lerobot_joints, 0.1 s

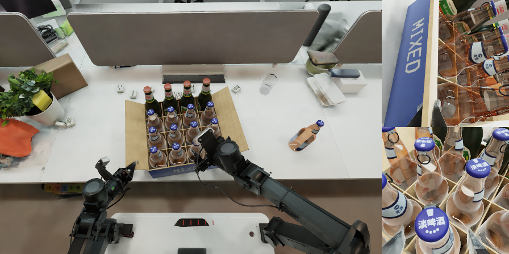R joints 44 72 51 -10 1 -1, 289 -30 206, 62 58 -53, 69 -73 2, 61. L joints -6 19 14 -15 17 -55, 234 226 154, 84 -40 -37, 9 -56 82, 4. Camera -8 2 896, 48 0 -87, 0 -100 0
{"right_j1.pos": 44.2, "right_j2.pos": 72.3, "right_j3.pos": 50.9, "right_j4.pos": -9.9, "right_j5.pos": 1.4, "right_j6.pos": -0.6, "right_grip.pos": 70, "left_j1.pos": -5.9, "left_j2.pos": 19.1, "left_j3.pos": 13.6, "left_j4.pos": -14.6, "left_j5.pos": 17.4, "left_j6.pos": -54.8, "left_grip.pos": 5}

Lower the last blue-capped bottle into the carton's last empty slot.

{"right_j1.pos": 40.7, "right_j2.pos": 66.3, "right_j3.pos": 49.0, "right_j4.pos": -17.0, "right_j5.pos": 0.7, "right_j6.pos": -1.1, "right_grip.pos": 71, "left_j1.pos": -5.9, "left_j2.pos": 19.1, "left_j3.pos": 13.6, "left_j4.pos": -14.6, "left_j5.pos": 17.4, "left_j6.pos": -54.8, "left_grip.pos": 0}
